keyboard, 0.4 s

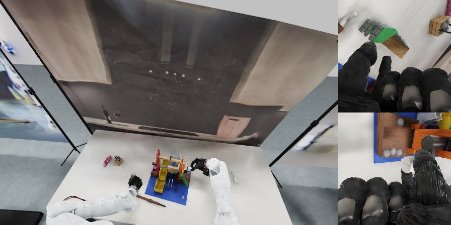R 180 1137 542, -89 42 -18, -20 -72 -67, 15, tips 0 -126 181, -6 -160 180, -4 -125 121, 9 -127 111, 20 -126 101. L -235 1179 434, -15 99 5, 14 -3 99, 19, tips 5 125 184, -1 163 182, 1 125 124, 13 124 111, 23 124 101. Camera 1274, 1 71 71, 100 -1 0

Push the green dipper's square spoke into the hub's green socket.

R> x15 L> a3 f2 s1 i1 j1 z3
